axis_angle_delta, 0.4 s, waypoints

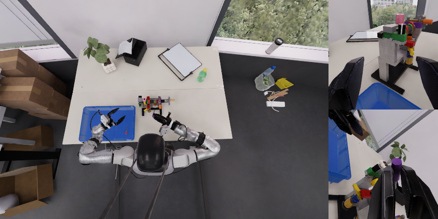R 226 7 271, 44 89 5, 52 -30 80, 9. L 257 219 198, 69 -72 -6, -72 -69 -2, 59. Camera 19 -43 1053, 30 0 -95, 3 -100 1

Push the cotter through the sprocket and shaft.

right position: 5.7 -3.5 5.5; rotation: 0.76 0.40 -0.51 40.9; gripper: 0.0
left position: 0.0 -0.1 0.0; rotation: -0.59 0.04 -0.81 0.3; gripper: 6.0
